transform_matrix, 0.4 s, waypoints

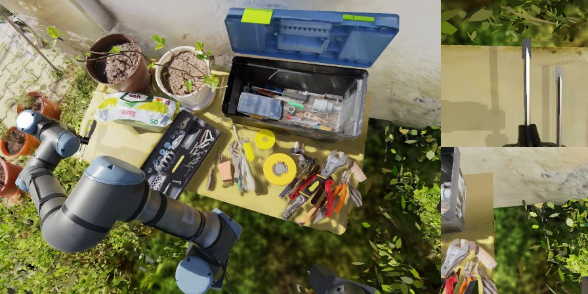R 379 -315 424, 49 1 -87, 1 -100 0, 88. L 330 875 31, 0 0 -100, 0 100 0, 6. Camera 255 134 1118, 17 16 -97, 25 -96 -11
right matrix: 0.874 0.011 0.485 0.379 0.008 -1.000 0.008 -0.315 0.486 -0.003 -0.874 0.424; gripper: 0.088
left matrix: -1.000 0.004 0.002 0.330 0.004 1.000 -0.001 0.875 -0.002 -0.001 -1.000 0.031; gripper: 0.006

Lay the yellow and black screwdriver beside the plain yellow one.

left matrix: -1.000 0.003 0.000 0.331 0.003 1.000 -0.006 0.873 0.000 -0.006 -1.000 0.018; gripper: 0.020
